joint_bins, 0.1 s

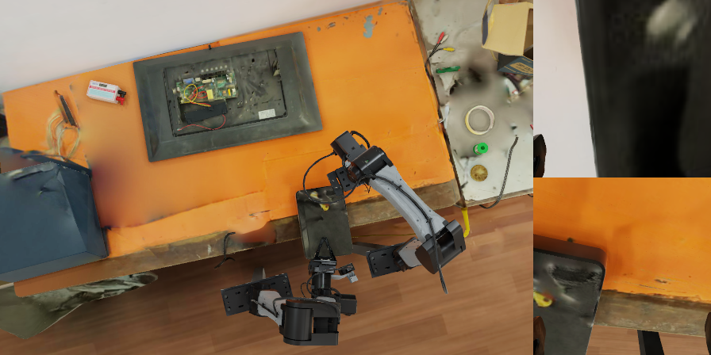R joints 23 95 80 -77 0 13, 265 -119 132, -4 -1 -100, 16 -99 1, 98. L joints -109 108 25 -9 -78 -1, 96 1 25, 93 -31 -21, -20 8 -98, 97. Camera 185 155 1408, 11 -3 -99, -25 -97 0

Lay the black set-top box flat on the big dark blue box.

109 125 130 123 128 126 255 128 121 129 119 127 128 176
